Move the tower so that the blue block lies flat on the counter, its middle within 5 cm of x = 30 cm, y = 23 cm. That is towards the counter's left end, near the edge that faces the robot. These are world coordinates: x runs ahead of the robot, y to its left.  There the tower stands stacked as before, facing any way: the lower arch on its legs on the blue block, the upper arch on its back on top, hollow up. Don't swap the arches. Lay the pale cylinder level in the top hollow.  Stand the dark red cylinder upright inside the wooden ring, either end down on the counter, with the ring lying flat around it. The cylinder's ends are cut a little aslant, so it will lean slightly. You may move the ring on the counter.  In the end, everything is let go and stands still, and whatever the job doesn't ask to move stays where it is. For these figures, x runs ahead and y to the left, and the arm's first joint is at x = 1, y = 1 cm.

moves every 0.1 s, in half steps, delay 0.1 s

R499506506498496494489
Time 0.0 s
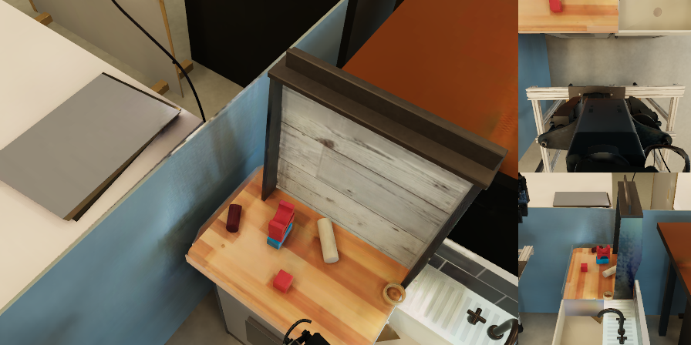C556 R515632266508600504419504558054

R500514510493492487489
R495522524488480484494
R492528533485472483500
R488532541489466478500
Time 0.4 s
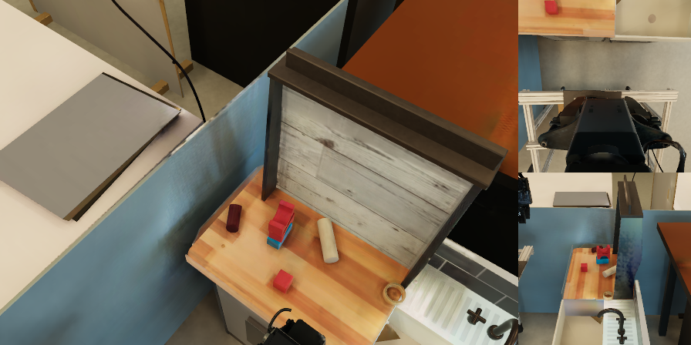C556 R514635270517598501415514551046

R487532544490466473500
R482536547491464470500
R482536550492466469500
R482538550495468469500
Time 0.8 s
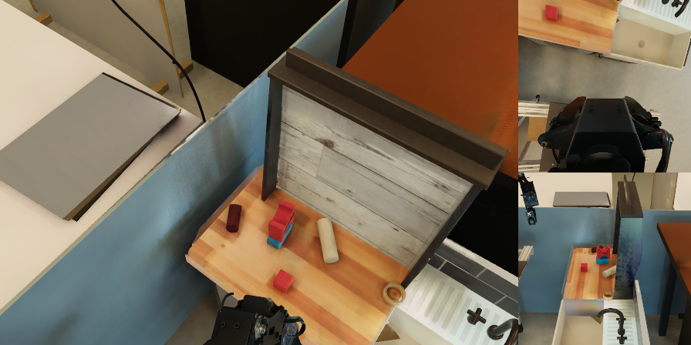C556 R512640279537593504413534535046

R480540551498470467500
R480542551503472466500
R478542555505472466500
R478544555505474466500
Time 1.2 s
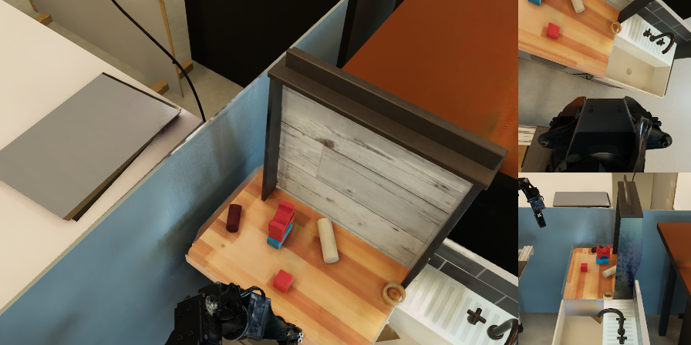C556 R511646289558580517420552530046

R478548558505474466500
R500500500500500500500
R500500500
R491506504496494498500
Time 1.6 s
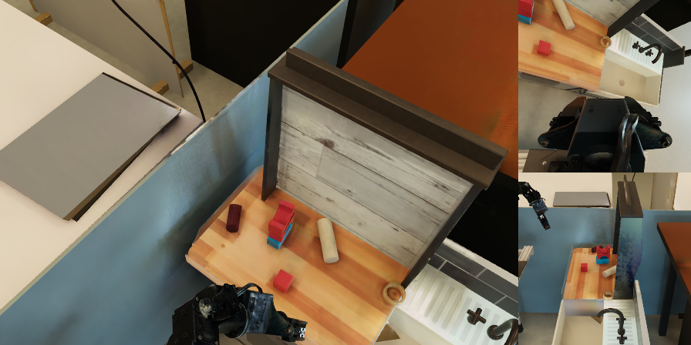C556 R512646290560577519422553533046

R491504504495494496500
R490504503495494496500
R487502502496494498500
R487502502496494498500
R487502502496494498500
R486502501496494498500
R484502502496494498500
R482500503496492498500
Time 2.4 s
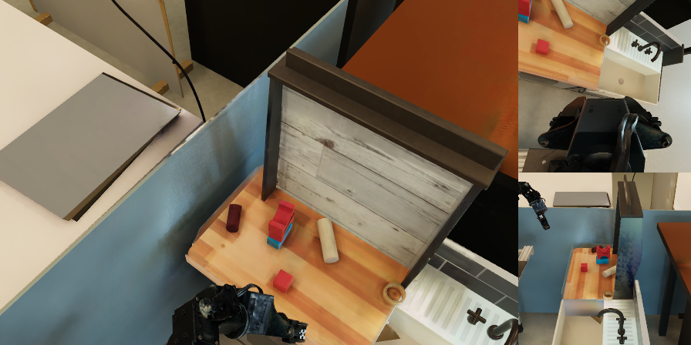C556 R512646289561577517423554534046

R481500504498492497500
R481500504498490497500
R478500504496488498500
R477500506496488498500
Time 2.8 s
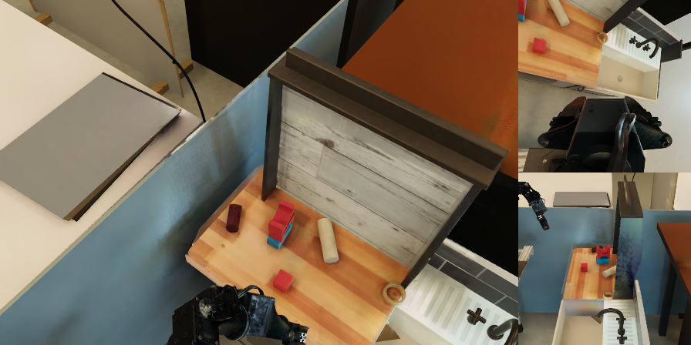C556 R512646288562577515424554536046

R480500507499488498500
R479500508499486498500
R479500508498486497500
R490520520498484504500
R499538530499484508500
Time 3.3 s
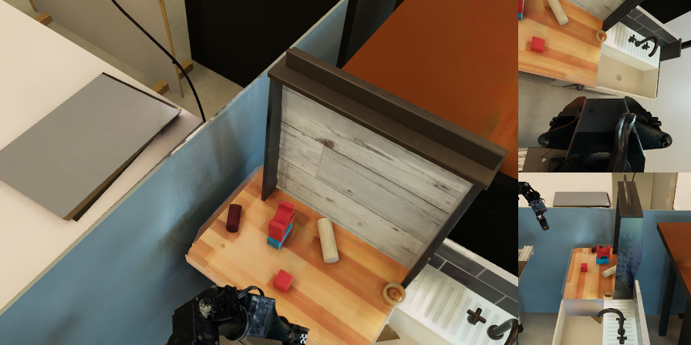C556 R512647289561577518422553535046

R503550542501484509500
R513558545500492510500
R516556543503496510500
R510550547506498508500
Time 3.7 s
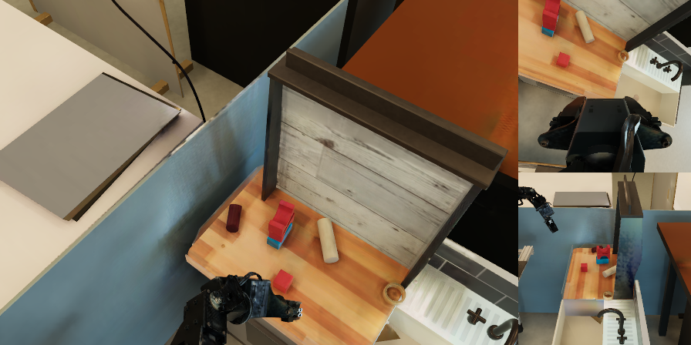C556 R511657301550580533414543526046

R499548553507498507500
R493546559507496507500
R498530541504496502500
R486530535502496503500
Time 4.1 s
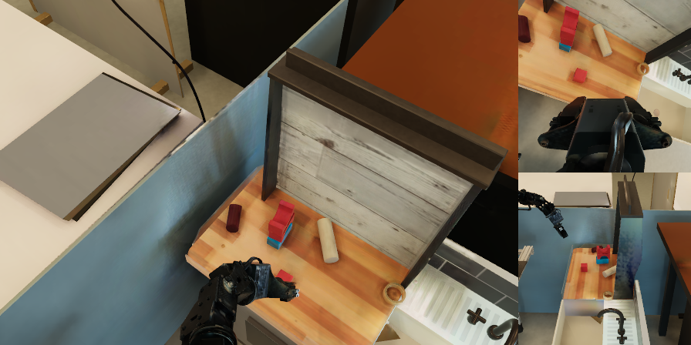C556 R510664310544581539411536527046

R467532543507492507500
R458540550505486506500
R465530537501488504500
R467532539502490506500
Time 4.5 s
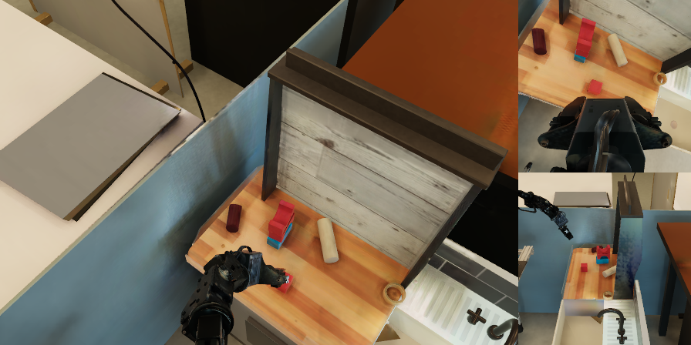C556 R505670317539581544408531524046

R464538549507490507500
R459546552505490506500
R467538536501492504500
R467538539504490505500
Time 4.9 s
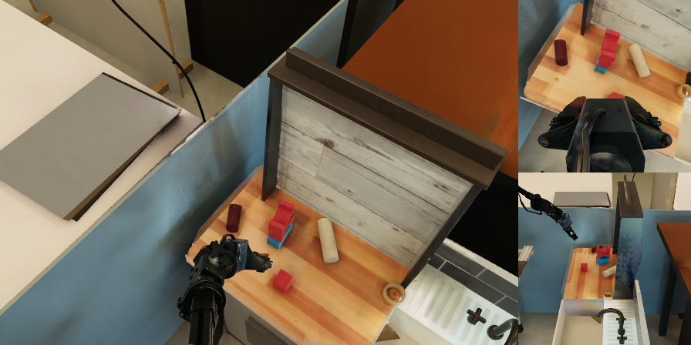C556 R499676326532581550405524522046

R462542547506490508500
R458550550504490509500
R469540535501492504500
R469538535502490503500
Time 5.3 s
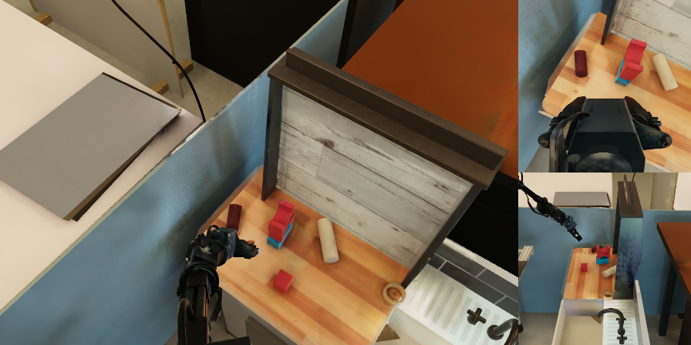C556 R493683335524579556403517519046

R461542545507490507500
R456550549506490508500
R467542533501492504500
R483542532501494504500
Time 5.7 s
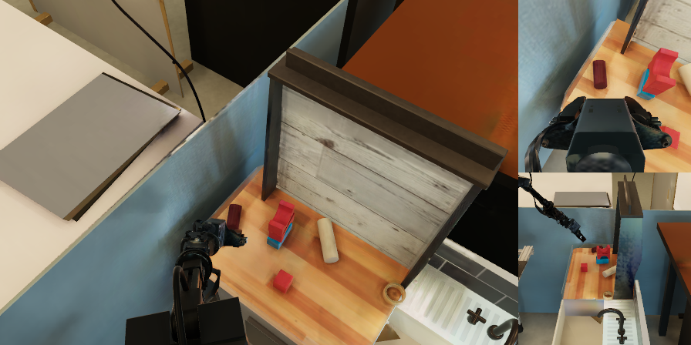C556 R487689343517577561402510515046

R494542536505494506500
R500544534504496505500
R503540528501498504500
R506530518
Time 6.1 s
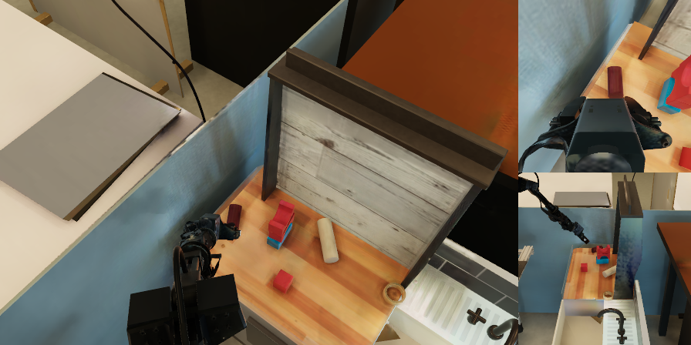C556 R485696351511575565401504511046

R508526514501500502500
R507524513
R505524511500498500500
R505522511
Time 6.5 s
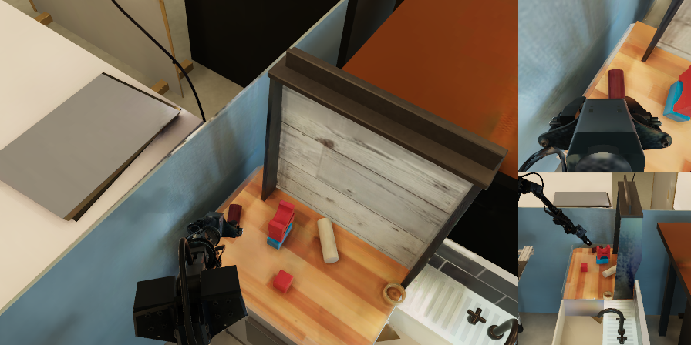C556 R485698353509574566401503511046

R507520510500498500500
R507520510
R502516503
R497510500500498500500
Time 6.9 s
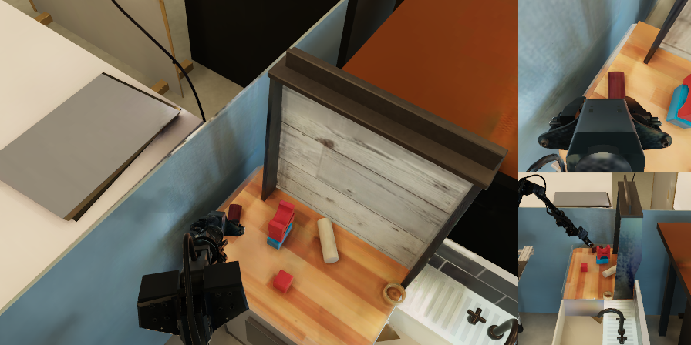C556 R486701354509574567401502510046

R496506501
R497508500
R500508497
R500506500
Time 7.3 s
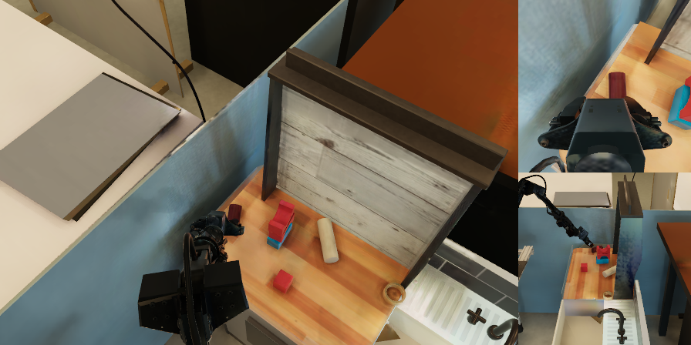C556 R486700354508573567400502510046

R500508500
R500508497
R500506500
R500508500
R500508497
R500506500
R500508500
R500508497
R500506500
R500508500
R500508497
R500506500
R500508500
R500508497
R500506500
R500508500
R500508497
R500506500
R500508500
R500508497
R500506500
R506510498499500498500
R512512496499502498500
R515512494498504497500
R517514493498504497500
R518516494498504497500
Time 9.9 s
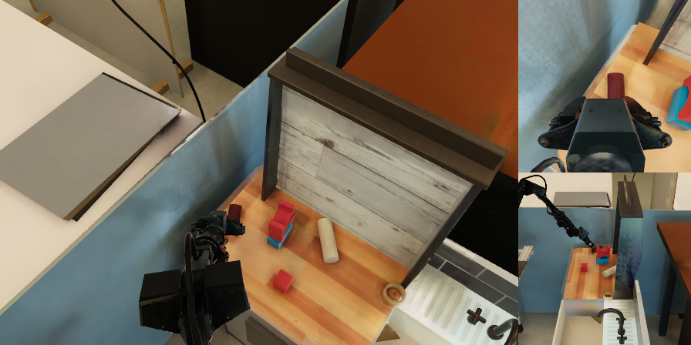C556 R487700354508573567401502510046

R515516494
R515514494499504498500
R518512494499504498500
R518512494
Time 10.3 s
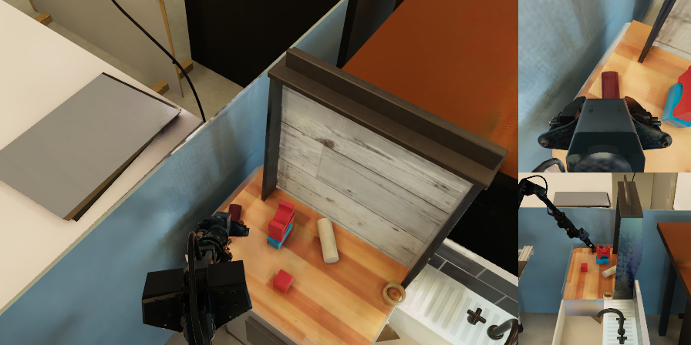C556 R489701354510573567401502512046

R517510500500504497500
R515510504503504498500
R513510508503504498500
R512508506
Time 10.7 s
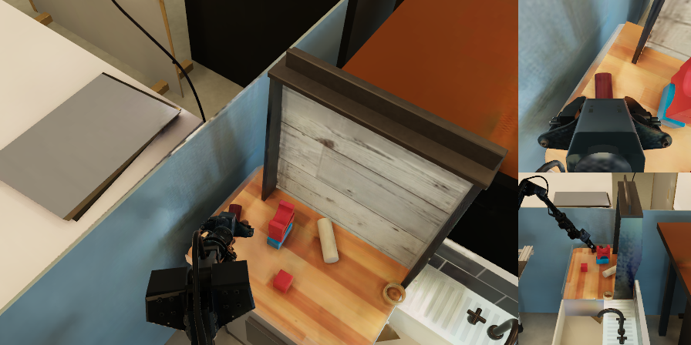C556 R491702354512573568401502515046

R511514505
R510514507
R509514506
R508514504
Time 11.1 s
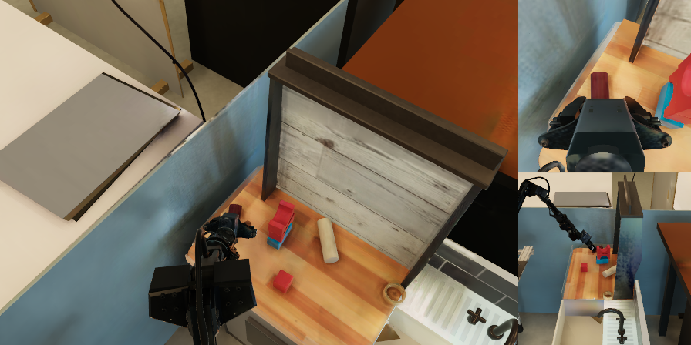C556 R492703355512573567401502515046

R506516505
R505520506
R505522506
R505522506
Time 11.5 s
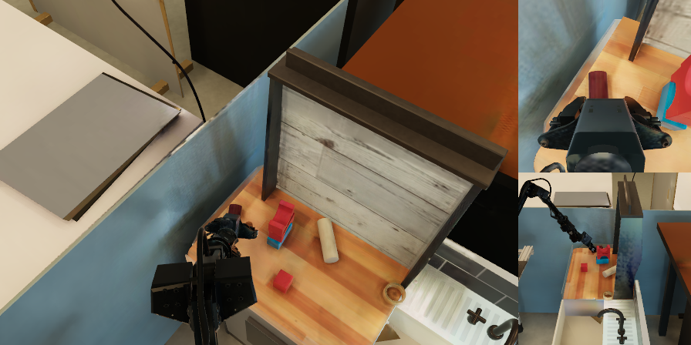C556 R492705355512573567401502515046

R505520506
R505520506
R505522506
R505522506
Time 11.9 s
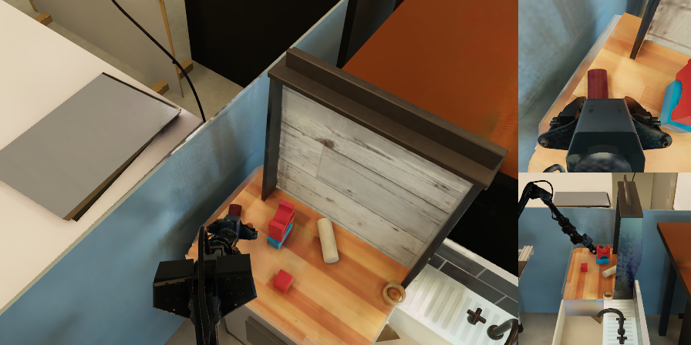C556 R493708356512573567401502516046

R505522506
R505520506
R504524502
R506528501
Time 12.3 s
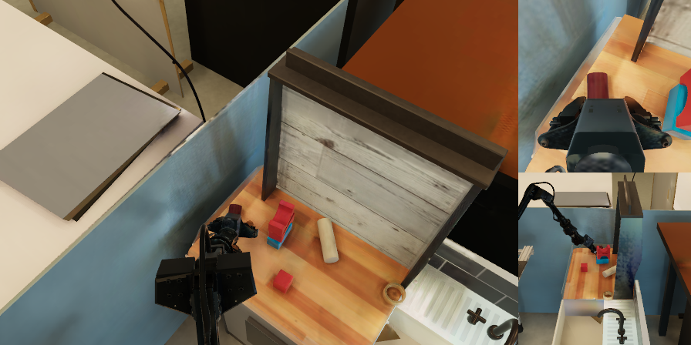C556 R493709358513571569401502516046

R504532499
R500530493
R500500500500500500500
R500500500
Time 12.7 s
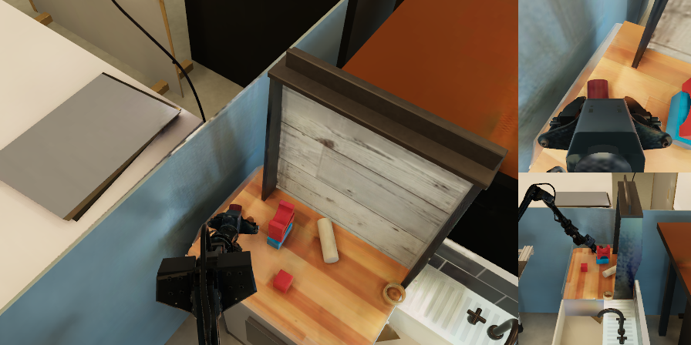C556 R493709360513569571401502516046

R500508497
R500510497
R498504487493498500500
R495498476487498502500
R497500482491498501460
R499504491497498500460
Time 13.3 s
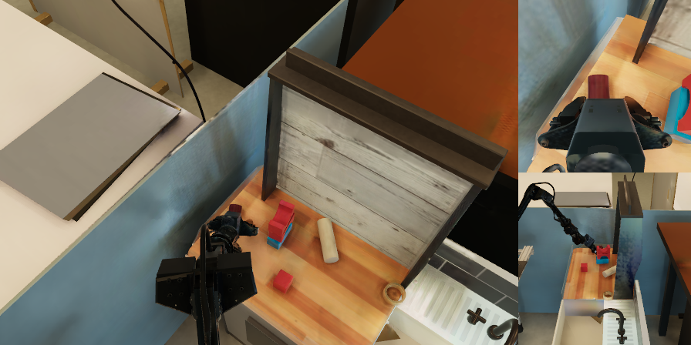C556 R493709358512573567401502515031

R501506494497500500469
R500504497497500500474
R500504497499498498474
R499506496500500500474
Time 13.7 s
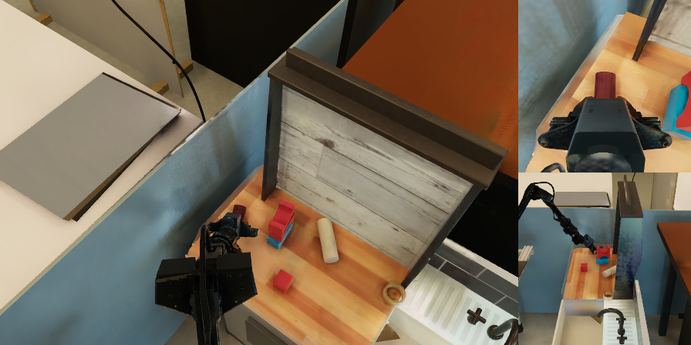C556 R493709358512573567401503514027

R499490496
R499476496499498498490
R489462498502486489490
R478452501508480480490
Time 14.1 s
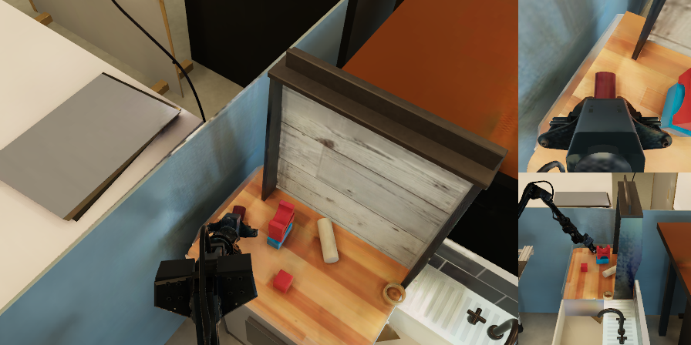C556 R493704357512573567401508509027

R485450493507476475490
R495450489504474472490
R521444485503480470490
R546440482505488469490
